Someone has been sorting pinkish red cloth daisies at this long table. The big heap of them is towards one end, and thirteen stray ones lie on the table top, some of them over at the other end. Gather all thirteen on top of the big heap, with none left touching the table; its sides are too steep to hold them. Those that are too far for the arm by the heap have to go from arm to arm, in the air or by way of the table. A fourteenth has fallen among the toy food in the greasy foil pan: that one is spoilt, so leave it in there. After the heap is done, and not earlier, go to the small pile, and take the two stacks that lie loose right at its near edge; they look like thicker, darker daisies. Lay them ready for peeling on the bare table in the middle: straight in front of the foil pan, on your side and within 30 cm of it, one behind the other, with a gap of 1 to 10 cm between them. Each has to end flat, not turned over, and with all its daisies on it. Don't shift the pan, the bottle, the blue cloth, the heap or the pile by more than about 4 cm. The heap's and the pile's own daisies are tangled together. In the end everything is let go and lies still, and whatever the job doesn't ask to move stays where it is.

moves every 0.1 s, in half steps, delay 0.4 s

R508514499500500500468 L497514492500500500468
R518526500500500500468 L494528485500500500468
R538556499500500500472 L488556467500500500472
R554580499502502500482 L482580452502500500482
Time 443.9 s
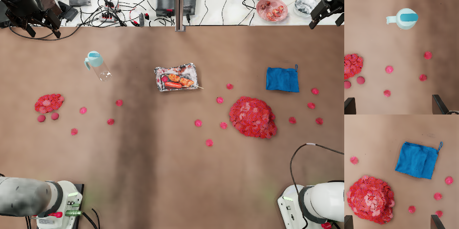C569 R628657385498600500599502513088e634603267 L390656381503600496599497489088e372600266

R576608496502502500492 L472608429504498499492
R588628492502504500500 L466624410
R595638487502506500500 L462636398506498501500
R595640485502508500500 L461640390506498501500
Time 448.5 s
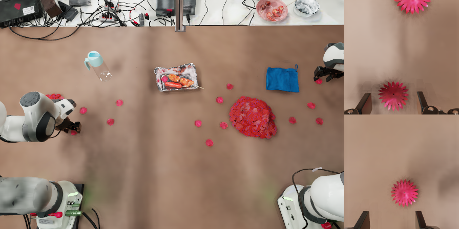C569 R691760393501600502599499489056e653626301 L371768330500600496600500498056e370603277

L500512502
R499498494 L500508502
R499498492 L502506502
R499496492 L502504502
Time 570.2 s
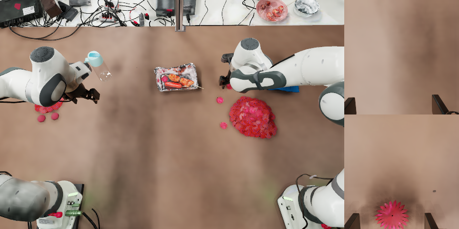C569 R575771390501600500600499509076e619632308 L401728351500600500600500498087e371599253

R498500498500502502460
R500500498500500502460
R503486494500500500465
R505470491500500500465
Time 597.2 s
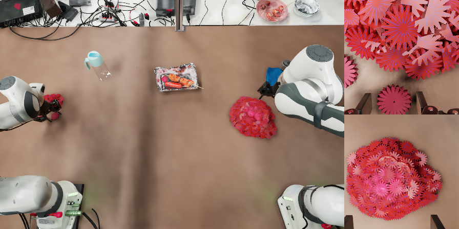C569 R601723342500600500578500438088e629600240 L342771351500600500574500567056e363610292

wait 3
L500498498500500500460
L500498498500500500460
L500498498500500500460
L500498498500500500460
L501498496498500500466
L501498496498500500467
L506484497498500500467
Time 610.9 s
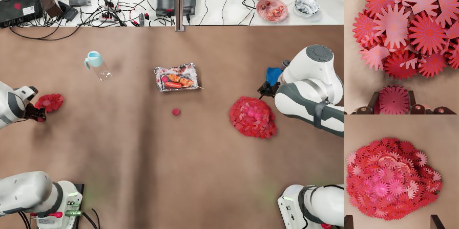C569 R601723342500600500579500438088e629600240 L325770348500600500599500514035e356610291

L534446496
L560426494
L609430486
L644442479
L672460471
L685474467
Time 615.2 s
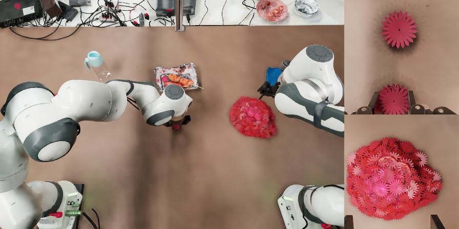C569 R601723342500600500578500438088e629600240 L501769334502600496599499512034e417629294

hold
hold
hold
hold
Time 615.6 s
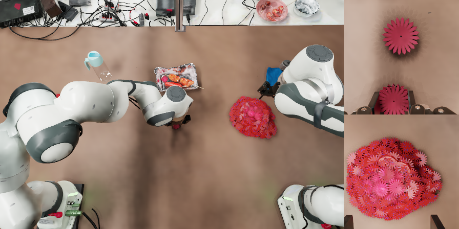C569 R601723342500600500578500438088e629600240 L501770335500600500599500513034e418630294

hold
hold
L500498498498500500520
L500496498498500500520
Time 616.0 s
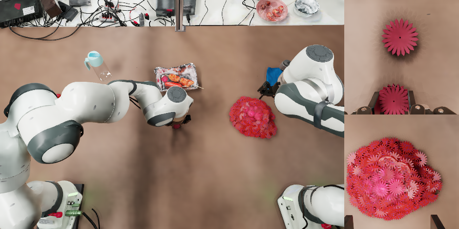C569 R601723342500600500578500438088e629600240 L501770336499600500599500513034e419630293

L500482498498500500520
L498468498498500500512
L497438496
L493412493
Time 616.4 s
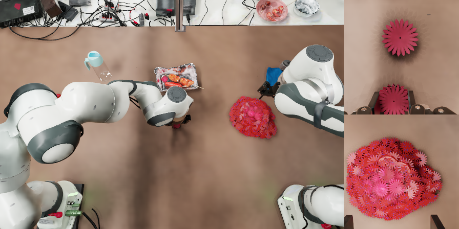C569 R601723342500600500578500438088e629600240 L501770336500600500599500513038e419630293

L491390491498500500534
L488378487496500501534
L484378484494500501531
L481382478492500501521
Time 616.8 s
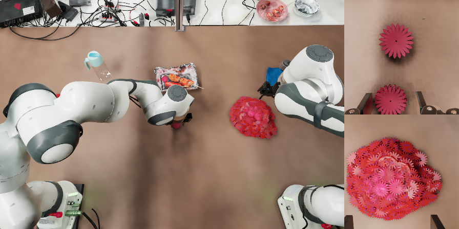C569 R601723342500600500578500438088e629600240 L502766337500600501599500514054e418628292

L481398476492500501512
L483414476492502501500
L483438476490502499500
L485456476490504499500
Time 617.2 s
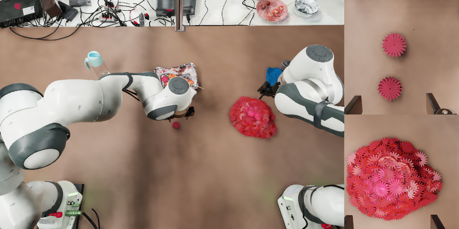C569 R601723342500600500578500438088e629600240 L503752339500600503599500514081e414623289

L485472478490504499500
L485484478490504499500
L487488478490504499500
L487488478490504499500
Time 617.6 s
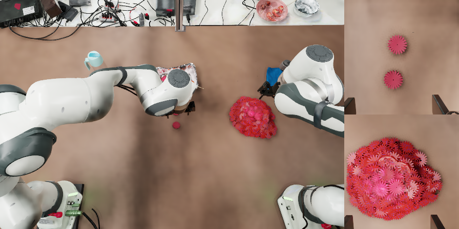C569 R601723342500600500578500438088e629600240 L502739338500600504599500515088e410618285

L489488477490504499500
L489488477490504499500
L490490483494504499500
L490492489
L491496493
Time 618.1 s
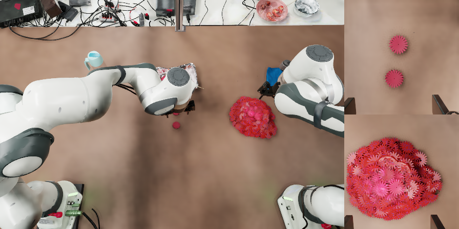C569 R601723342500600500578500438088e629600240 L502739338499600503599500515088e409617285

L493498495
hold
hold
hold
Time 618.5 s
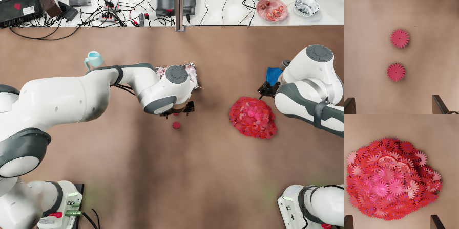C569 R601723342500600500578500438088e629600240 L501737336500600500599500514088e408616285

L504502501
L504502501
L504502501
L504502501
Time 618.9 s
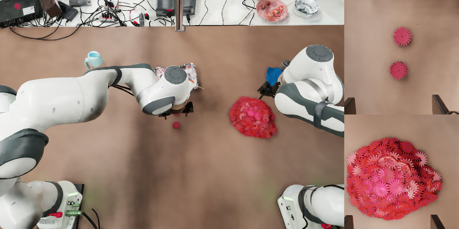C569 R601723342500600500578500438088e629600240 L500737335500600500599500514088e407616284

L504502501
L504502501
L504502501
L504502501
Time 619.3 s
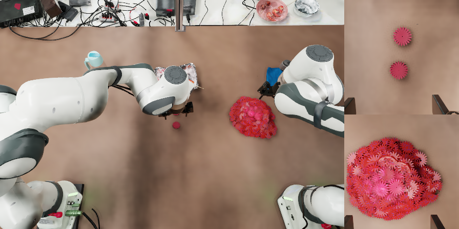C569 R601723342500600500578500438088e629600240 L500737335500600500599500514088e407616284

L504502501
L504502503
L504502503
L504502503
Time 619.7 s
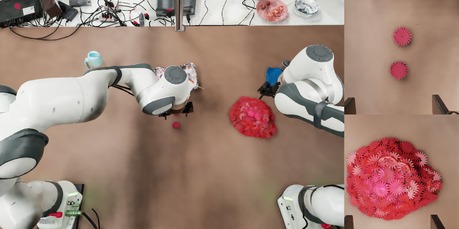C569 R601723342500600500578500438088e629600240 L500737335500600500599500514088e407616284

L504502501
L504502501
hold
hold
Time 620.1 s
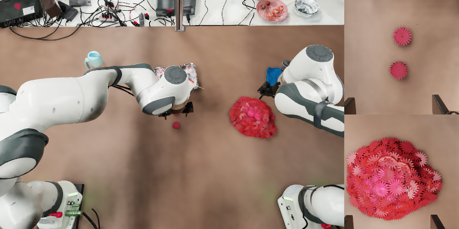C569 R601723342500600500578500438088e629600240 L500737335500600500599500514088e407616284

done
